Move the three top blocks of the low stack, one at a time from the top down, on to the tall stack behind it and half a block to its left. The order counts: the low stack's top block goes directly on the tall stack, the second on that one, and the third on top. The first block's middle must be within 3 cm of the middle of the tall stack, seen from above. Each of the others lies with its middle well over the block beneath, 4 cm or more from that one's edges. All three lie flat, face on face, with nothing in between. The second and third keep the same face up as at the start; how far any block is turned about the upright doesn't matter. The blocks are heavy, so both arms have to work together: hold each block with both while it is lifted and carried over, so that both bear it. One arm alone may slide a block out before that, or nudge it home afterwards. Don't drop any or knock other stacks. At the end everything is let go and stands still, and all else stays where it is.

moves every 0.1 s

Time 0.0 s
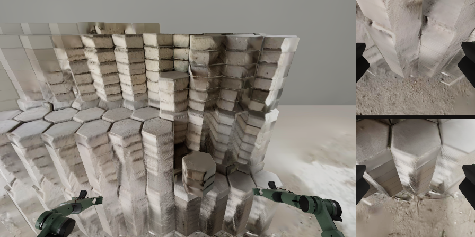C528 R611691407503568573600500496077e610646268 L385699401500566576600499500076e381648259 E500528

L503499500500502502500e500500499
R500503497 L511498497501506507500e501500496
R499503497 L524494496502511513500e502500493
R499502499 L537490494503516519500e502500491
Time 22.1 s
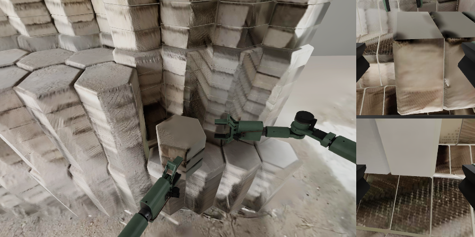C542 R535632389403512519488401501077e661601312 L501632343549512586494599490076e388640244 E496542

R493502505 L500502504
R494501504 L500502503e495501513
R494501503 L500502502e494501515
R495501503 L500501503
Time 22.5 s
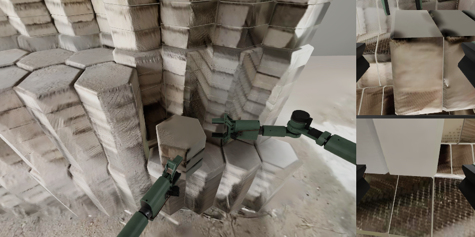C542 R533632391403512519488401501077e659602314 L501633345549512586494599490076e387640248 E496542

R496501503 L501501502
R496502503 L500501502
R496502503 L500501502
R497501503 L500502502e495500511
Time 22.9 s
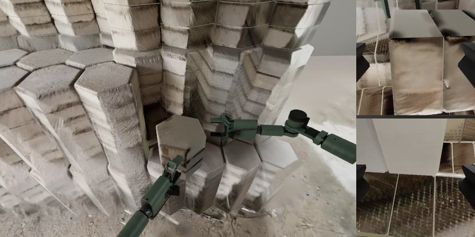C542 R531633393403512519488401501077e657603315 L501633345549512586494599490076e387640249 E496542

R497501503 L500501502e495500513
R496501502 L500501502
R496501502 L500501502
R497501503 L500501502
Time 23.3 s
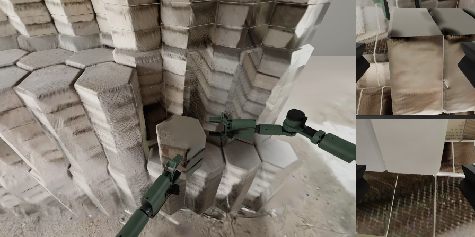C542 R530633394403512519488401501077e656603316 L501634346549512586494599490076e386640253 E496542

R497501503 L500501502
R496502502 L500501502e496500510
R496502502 L500502502e496500511
R498501502
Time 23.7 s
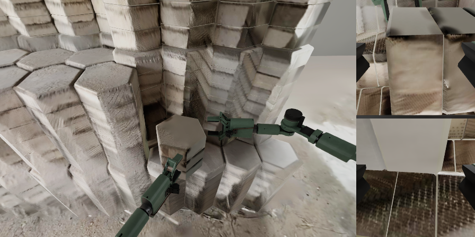C542 R529633395403512519488401501077e654603317 L501634347549512586494599490076e386640255 E496542

hold
hold
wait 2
R496498504499499502500
R492495508500499503500
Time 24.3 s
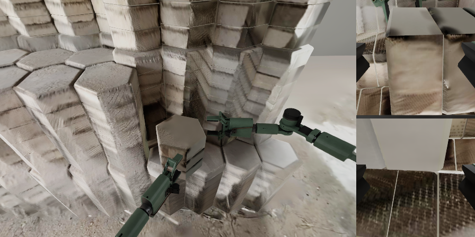C542 R528633397402511519489401502077e652604319 L501634347549512586494599490076e385640256 E496542

R491494509500499503500
R491494509500498504500
R491494508501498503500
R491494508500499503500
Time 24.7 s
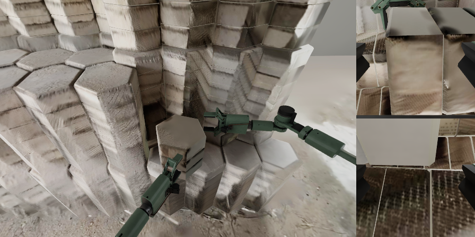C542 R524630401402506517494400501077e646605322 L501634347549512586494599490076e385640256 E496542

R491494508500499503500
R491495508501498503500
R490494509501498503500
R492495507500499503500
